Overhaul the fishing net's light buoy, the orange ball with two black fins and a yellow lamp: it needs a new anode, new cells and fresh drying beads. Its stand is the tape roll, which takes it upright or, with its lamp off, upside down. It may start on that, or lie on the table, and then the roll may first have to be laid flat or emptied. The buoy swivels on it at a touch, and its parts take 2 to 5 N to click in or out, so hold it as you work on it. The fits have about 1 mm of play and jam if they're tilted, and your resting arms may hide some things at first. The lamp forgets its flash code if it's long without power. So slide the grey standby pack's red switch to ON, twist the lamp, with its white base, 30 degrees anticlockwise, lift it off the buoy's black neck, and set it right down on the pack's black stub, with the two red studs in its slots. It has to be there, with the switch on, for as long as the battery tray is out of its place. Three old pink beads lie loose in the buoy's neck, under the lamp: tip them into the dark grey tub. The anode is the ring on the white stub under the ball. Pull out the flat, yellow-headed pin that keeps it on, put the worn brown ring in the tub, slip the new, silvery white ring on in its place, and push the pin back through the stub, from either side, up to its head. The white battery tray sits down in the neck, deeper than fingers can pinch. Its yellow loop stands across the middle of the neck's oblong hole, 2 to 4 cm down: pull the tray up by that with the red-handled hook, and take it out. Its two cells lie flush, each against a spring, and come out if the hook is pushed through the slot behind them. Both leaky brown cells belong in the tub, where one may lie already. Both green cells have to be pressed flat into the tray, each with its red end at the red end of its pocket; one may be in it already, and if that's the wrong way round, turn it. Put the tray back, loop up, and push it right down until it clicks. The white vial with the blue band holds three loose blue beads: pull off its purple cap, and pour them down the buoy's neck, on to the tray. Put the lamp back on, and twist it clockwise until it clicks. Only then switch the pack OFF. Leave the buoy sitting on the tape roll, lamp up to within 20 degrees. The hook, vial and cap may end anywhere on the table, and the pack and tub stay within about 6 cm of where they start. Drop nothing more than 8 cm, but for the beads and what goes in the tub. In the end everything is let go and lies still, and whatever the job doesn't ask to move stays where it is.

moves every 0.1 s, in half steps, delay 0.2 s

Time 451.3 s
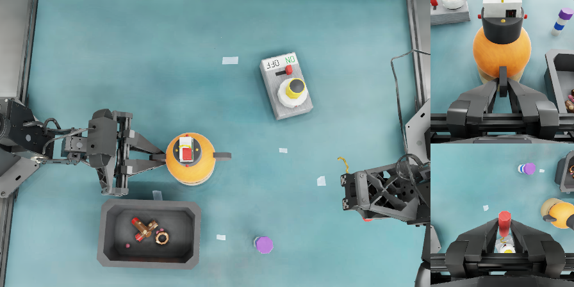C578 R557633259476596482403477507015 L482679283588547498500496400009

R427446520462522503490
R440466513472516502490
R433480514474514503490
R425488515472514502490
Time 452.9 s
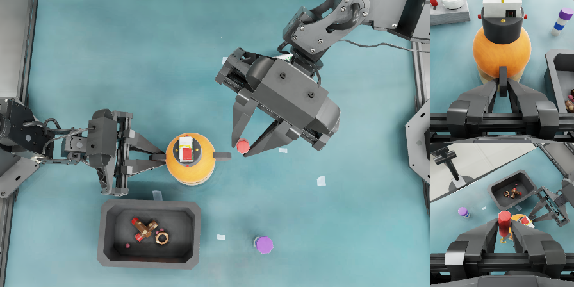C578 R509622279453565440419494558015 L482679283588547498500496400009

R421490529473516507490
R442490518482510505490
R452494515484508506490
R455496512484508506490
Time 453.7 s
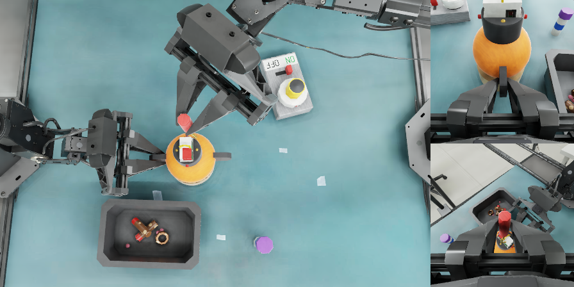C578 R494623285445552435426505567015 L482679283588547498500496400009

R487502502496502505490
R489506501
R491512502
R494518500
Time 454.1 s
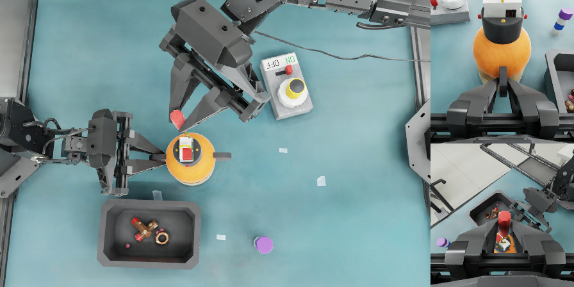C578 R492624285443550435426504567015 L482679283588547498500496400009

R494514500
R493508502
R494504500
R494500500
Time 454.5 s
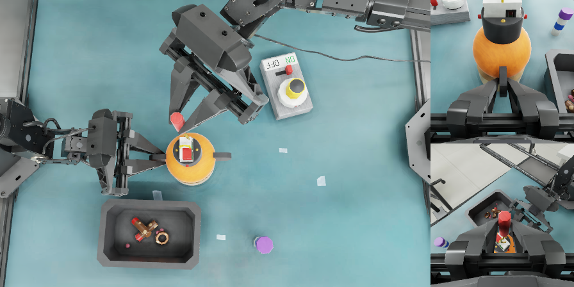C578 R492626285443550435426504567015 L482679283588547498500496400009

R494500500
R494500500
R494500500
R496500501
R496500501
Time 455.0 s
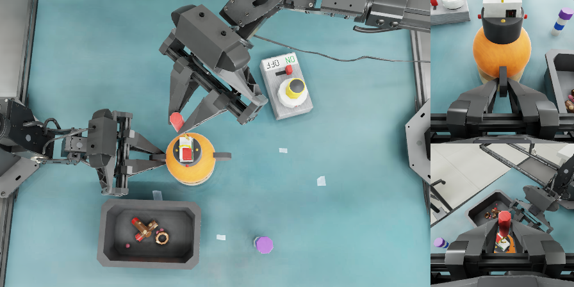C578 R492626285443549434426504568015 L482679283588547498500496400009

R496500501
R496500501
hold
R496500501
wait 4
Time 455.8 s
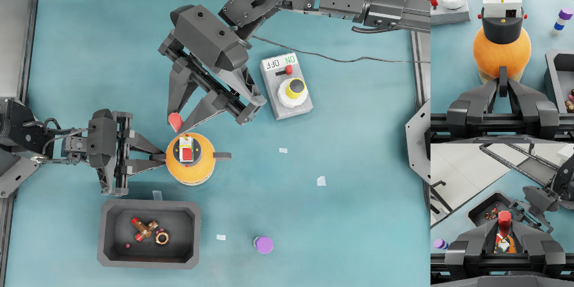C578 R491626285442549434427505568015 L482679283588547498500496400009

R500504500
R499510504
R501516502
R501520502
R502522501
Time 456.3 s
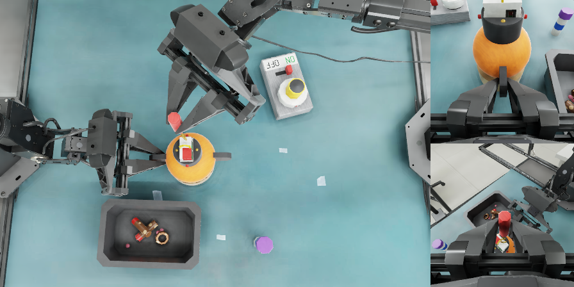C578 R491627286442548434427504568015 L482679283588547498500496400009

R503520497
R502516499
R503516497
R502518499
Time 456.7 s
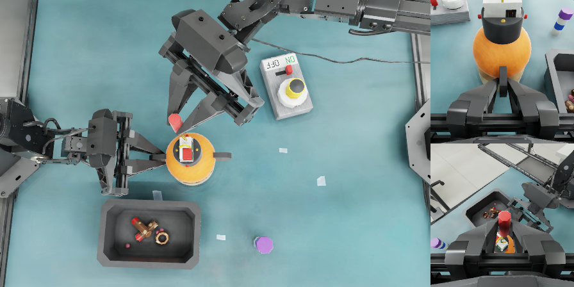C578 R491630286442548434427504568015 L482679283588547498500496400009

R502520499
R503520497
R504520499
R504520499
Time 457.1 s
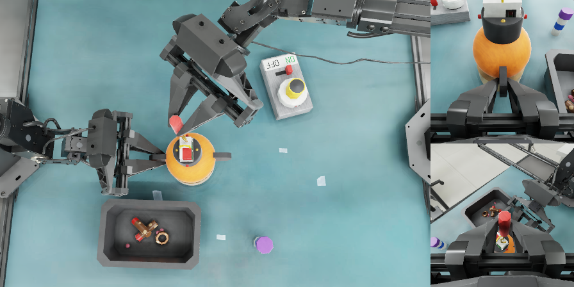C578 R491632286442548434427504568015 L482679283588547498500496400009

R505524497
R505526497
R503526497
R503524497
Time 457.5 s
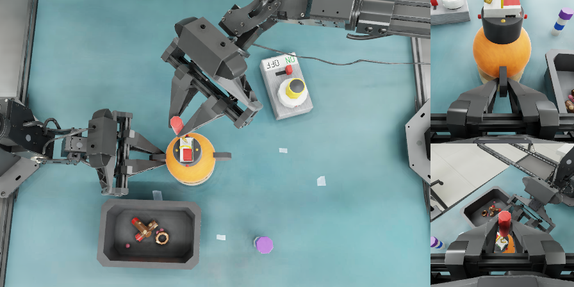C578 R491634286441548435427504568015 L482679283588547498500496400009

R506524495
R506522495
R506524495
R506524495
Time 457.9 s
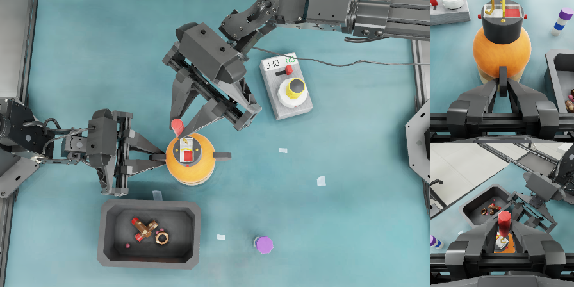C578 R491637286441548435427504568015 L482679283588547498500496400009

R506522495
R506524495
R506524495
R506524495
